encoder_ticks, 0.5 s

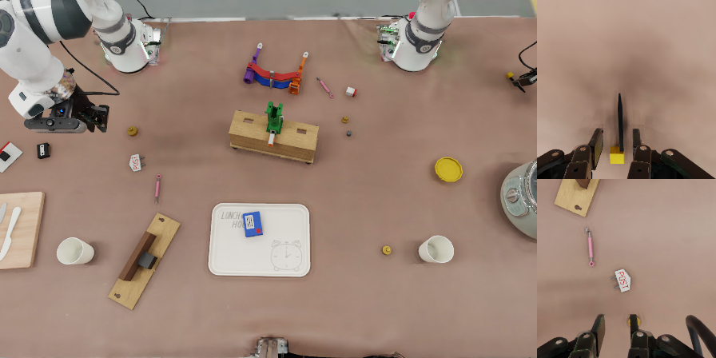R joints 35 -22 -24 -141 -10 122 18, 429 -456 263, 0 0 -100, 1 -100 0, 26. L joints 12 20 50 -145 -13 141 38, 117 888 23, -27 -18 -95, 58 -81 -1, 30. Camera 852 20 1050, -33 -2 -94, -1 100 -2
2442,1802,1770,446,1935,3431,2254,26,2182,2277,2619,401,1905,3656,2484,30

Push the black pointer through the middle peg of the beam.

2442,1802,1770,446,1935,3431,2254,26,2198,2283,2602,396,1892,3670,2494,30
